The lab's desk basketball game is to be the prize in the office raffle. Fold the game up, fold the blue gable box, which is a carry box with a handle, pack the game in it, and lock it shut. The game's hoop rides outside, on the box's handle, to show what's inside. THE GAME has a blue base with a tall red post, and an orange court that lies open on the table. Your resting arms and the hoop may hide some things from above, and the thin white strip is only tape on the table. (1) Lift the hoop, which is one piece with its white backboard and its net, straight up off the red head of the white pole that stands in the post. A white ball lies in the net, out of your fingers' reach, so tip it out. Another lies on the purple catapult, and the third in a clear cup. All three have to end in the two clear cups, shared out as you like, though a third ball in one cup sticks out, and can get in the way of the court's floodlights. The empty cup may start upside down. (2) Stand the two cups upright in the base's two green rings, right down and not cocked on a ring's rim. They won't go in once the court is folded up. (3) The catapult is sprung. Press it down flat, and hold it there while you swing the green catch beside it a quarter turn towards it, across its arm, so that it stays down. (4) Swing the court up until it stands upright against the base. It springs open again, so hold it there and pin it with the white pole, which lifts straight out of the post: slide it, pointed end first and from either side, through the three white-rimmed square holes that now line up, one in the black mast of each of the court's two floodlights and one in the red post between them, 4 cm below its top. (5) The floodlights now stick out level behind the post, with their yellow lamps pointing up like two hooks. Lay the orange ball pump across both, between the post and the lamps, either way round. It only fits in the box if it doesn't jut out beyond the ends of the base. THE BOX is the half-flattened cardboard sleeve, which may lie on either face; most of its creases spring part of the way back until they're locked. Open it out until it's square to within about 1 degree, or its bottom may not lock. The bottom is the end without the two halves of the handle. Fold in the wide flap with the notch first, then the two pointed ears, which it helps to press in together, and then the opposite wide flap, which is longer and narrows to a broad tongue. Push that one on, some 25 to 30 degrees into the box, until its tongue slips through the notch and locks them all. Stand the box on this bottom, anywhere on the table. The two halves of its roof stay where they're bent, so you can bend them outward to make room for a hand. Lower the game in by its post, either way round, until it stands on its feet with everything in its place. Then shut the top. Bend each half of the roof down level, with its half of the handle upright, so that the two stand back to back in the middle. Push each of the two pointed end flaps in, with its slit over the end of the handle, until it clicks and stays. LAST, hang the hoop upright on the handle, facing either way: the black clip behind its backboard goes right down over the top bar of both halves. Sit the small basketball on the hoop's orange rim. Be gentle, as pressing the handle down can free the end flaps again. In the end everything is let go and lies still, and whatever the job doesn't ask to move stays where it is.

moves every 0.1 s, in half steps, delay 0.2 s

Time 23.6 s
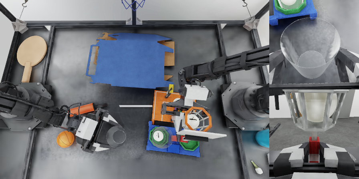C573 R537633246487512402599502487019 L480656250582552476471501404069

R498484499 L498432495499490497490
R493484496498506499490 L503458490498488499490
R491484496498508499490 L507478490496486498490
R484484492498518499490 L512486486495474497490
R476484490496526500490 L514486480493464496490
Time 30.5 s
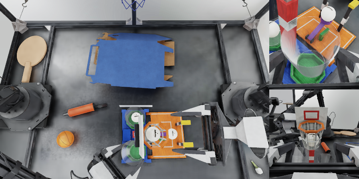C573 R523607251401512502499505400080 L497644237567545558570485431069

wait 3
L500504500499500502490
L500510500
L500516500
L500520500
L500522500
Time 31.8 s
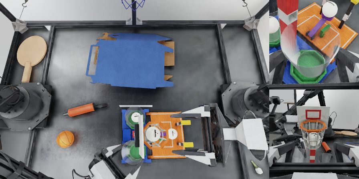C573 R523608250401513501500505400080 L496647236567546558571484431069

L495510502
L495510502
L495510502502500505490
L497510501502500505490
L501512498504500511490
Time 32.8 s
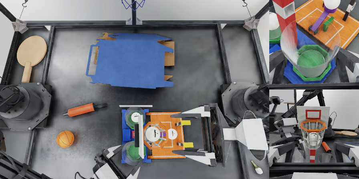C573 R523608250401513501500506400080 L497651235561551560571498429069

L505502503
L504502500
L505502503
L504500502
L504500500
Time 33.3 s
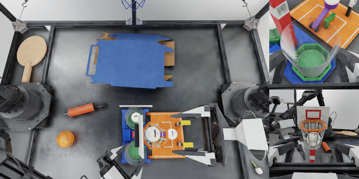C573 R523608250401513501500506400080 L498652235559553561572501430069

L504498502
hold
hold
hold
R470504498 L501500503500500500514
R439506497 L499500502500500500513
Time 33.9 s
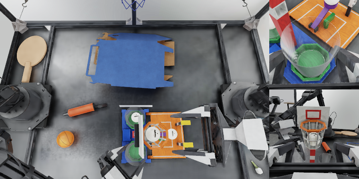C573 R523608250401513501500506400080 L498652235558553561572501430069

R431506500500500500500 L482486482500500500510
R441504498 L467470464
R460500496 L449454446
R470498494 L440438431499504497500
R480498495 L439422443502510492500
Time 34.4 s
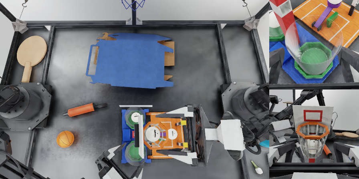C573 R511609250401513501500507400080 L494650233557553563573503432080

R484500497499498502500 L440414459506514487500
R487498498 L430392475511520483500
R489498499 L419380478517524479500
R494496499 L414372476516528477500
R496496500 L411372477517528475500
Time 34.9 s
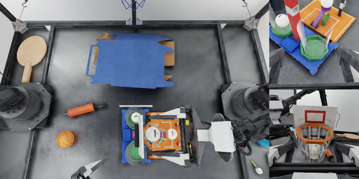C573 R508610249401512500501508400080 L480631224567544559566502425080

R498496499497500501462 L442418487511518483500
R498498499497500501462 L471462495504508491500
R500496500497500501475 L492492503
R500496500497502501487 L496496503
R500496500497502501487 L496496503
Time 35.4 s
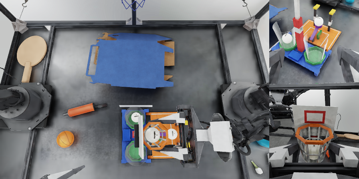C573 R508610249401512500501507400056 L469616221578533553556500417080

R499498502498500499487 L496498503
L496498503
hold
hold
hold
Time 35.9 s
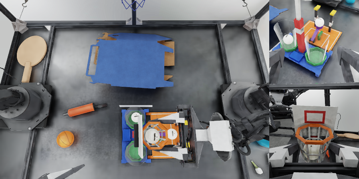C573 R507609250401512500501506400056 L469616221578532553556500417080

hold
R503480499
R505460498
R511434496497500501490
R512420493494500499490
R505412476477498497490
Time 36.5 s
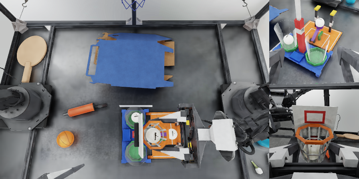C573 R508602250401512501499505400056 L468616221578532553556500417080

R496410462462496497490
R482422442449494495490
R473434424441492493490
R468464415444492492490
R469490413448492492490
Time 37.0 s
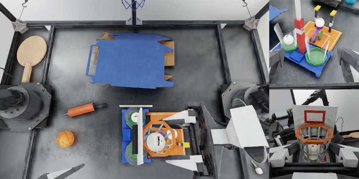C573 R505584244401514497500476403056 L468616221578532553556500417080

R472526422454492493490
R474550427458492495490
R477574438466492497490
R484588446474492498490
R492602458483494498490
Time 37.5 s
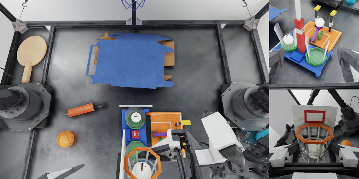C573 R498589230402515488500438421056 L468616221578532553556500417080

R496612467489494499490
R500614473494494499490
R503614477496494498490
R506614478496494498490
R506614483496494498490
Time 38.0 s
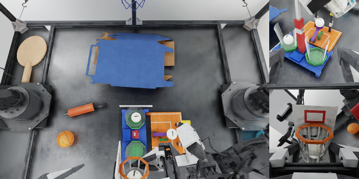C573 R495611225402514485500426433056 L468616221578532553556500417080

R509578487500494500490
R509540491506496501490
R510516494506496501490
R511512496505498498490
R511510496
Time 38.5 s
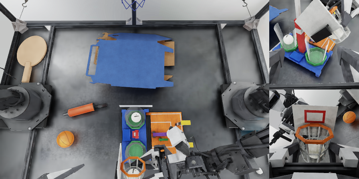C573 R495624224402513483501423436056 L468616221578532553556500417080

R511510496
R510508494
R506504496
hold
hold
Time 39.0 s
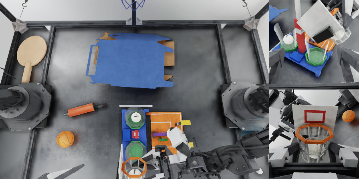C573 R496625223403515482501424434056 L468616221578532553556500417080

hold
hold
R500498496475498501490
R500498491451498500490
R501502489440496500490
R499504493438498499490
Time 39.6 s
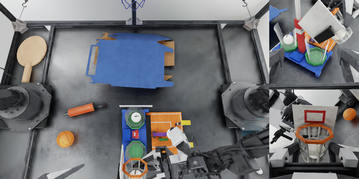C573 R497624222403511479501413450056 L468616221578532553556500417080

R500504496443498499490
R500504500447498499490
R499502502445498500490
R498502504441498498490
R497502505458500499490
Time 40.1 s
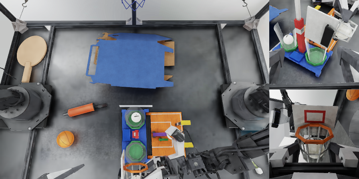C573 R497624221403500475501400496056 L468616221578532553556500417080

R496504507476500499490
R496500507471500499490
R496498509459500498490
R496498509470500498490
R496502507487500498490
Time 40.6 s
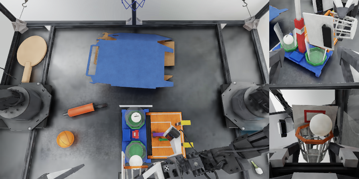C573 R497623222403494475500403524056 L468616221578532553556500417080

R496504505
R496506507
R496506507
R496506507
R497506505
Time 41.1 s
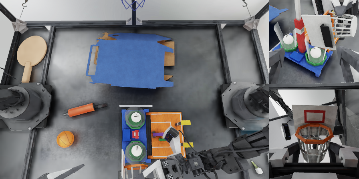C573 R497623222403493475500404528056 L468616221578532553556500417080

R498504504
R498504504
R498502504
hold
hold
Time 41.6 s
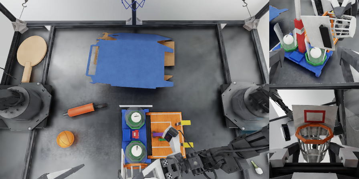C573 R497623223403493475499404528056 L468616221578532553556500417080

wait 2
R511480483
R521460466504498497490
R528458465507494495490
R529462468507490495490
R537484483521482484490
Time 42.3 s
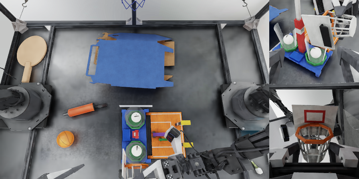C573 R499622220403498475496403525056 L468616221578532553556500417080

R552502494533474474490
R572514499547462463490
R586524507558456459490
R596530509562448459490
R603538508562444459490
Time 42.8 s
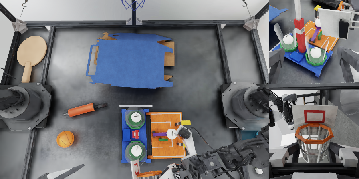C573 R511623218414528458472404494056 L468616221578532553556500417080

R607542510561440461490
R608544511561438463490
R610538507555436460490
R606532505552434461490
R606528505550432462490
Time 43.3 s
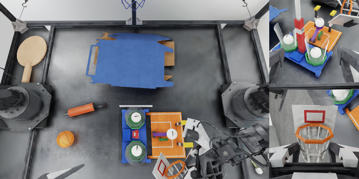C573 R534633220453573450462433437056 L468616221578532553556500417080

R608530506548432461490
R614534505547430459490
R620536501545428458490
R623536503544428455490
R625538504543430454490
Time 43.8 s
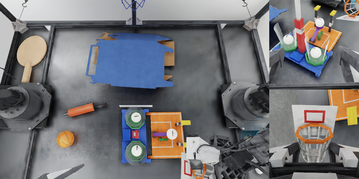C573 R559643223502596472491472404056 L468616221578532553556500417080

R624538505543432454490
R623538504541434458490
R579546499527458473490
R537554493511480487490
R508548493502496496490
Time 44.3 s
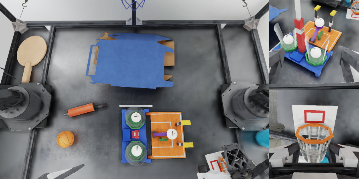C573 R585653225537592513534499406056 L468616221578532553556500417080

R505540498
R505528498
R507522499
R507516499
R508514497
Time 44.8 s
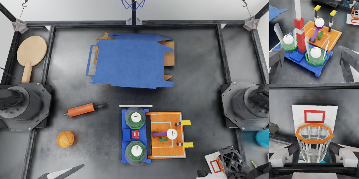C573 R585661225536592514535500407056 L468616221578532553556500417080

R508508497
R507504499
R507504499
R508504497
R507504499500500496526
R508504497500500496526
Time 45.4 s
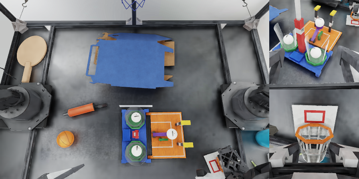C573 R585662225536592514535500406056 L468616221578532553556500417080

R506502501501500498518
R503500499
hold
hold
hold
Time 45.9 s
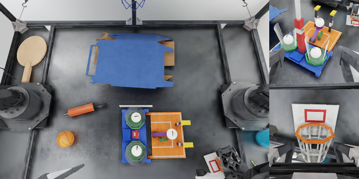C573 R586663225538592514536499407080 L468616221578532553556500417080

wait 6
R485462495
R470426492
R453392495501520507500
R443380503505540513500
R437398514506556519494
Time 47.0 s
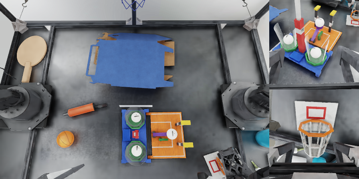C573 R582652224538591515531502405080 L468616221578532553556500417080

R438420521508560520494
R435442528508562520493
R429452532508564520500
R422464537507566521495
R415470541507566521500
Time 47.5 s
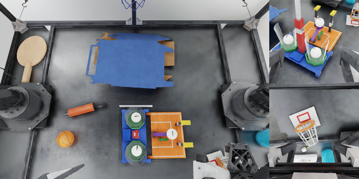C573 R571639229532594508489512401072 L468616221578532553556500417080

R412478544506566519495
R406482545506566519500
R405488549506566519495
R405494549506566519500
R409500549506566519500
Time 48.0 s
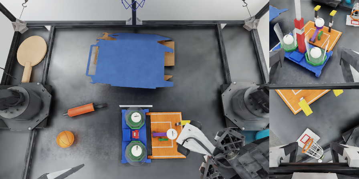C573 R554636239523597501441515420065 L468616221578532553556500417080

R413502546506568519500
R416506544506572521500
R422510542506574521500
R428520538504576520500
R433528536504576520500
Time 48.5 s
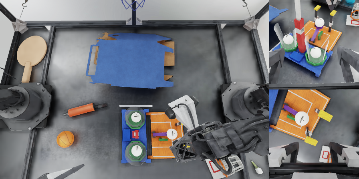C573 R537639250509600498405508469063 L468616221578532553556500417080

R455518524502548514500
R478508518501520507500
R491502509501506503500
R495500511
R497500512
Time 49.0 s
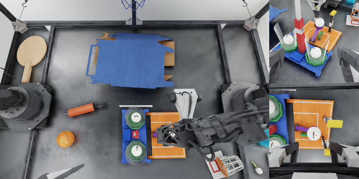C573 R531642253502600497400502495063 L468616221578532553556500417080

R497500510
R498500508
R497498505
R498498504
hold
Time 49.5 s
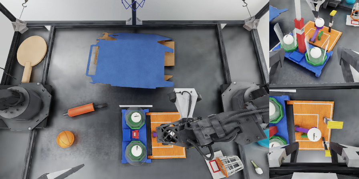C573 R530642254502600498400501496063 L468616221578532553556500417080

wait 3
R501530498
R501558498
R500566500
R502560501
R502542501
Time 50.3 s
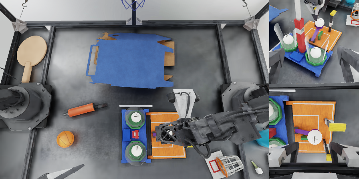C573 R530649254501600498400501496063 L468616221578532553556500417080

R503532499
R503524499
R502520501
R502516501
R502512501
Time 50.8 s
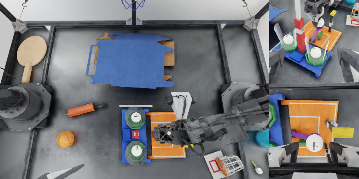C573 R530655254500600498400500496063 L468616221578532553556500417080

R500508500
R502508501
R502506501
R503506499
R500504500503500499467
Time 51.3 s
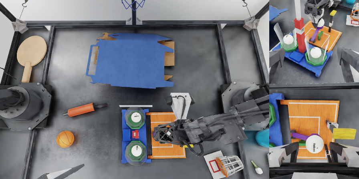C573 R530656254501600498400501496063 L468616221578532553556500417080

R502504501501500498467
R502502501500500500481
R498500499500498500494
R500500500500498500494
R500500500500500500494
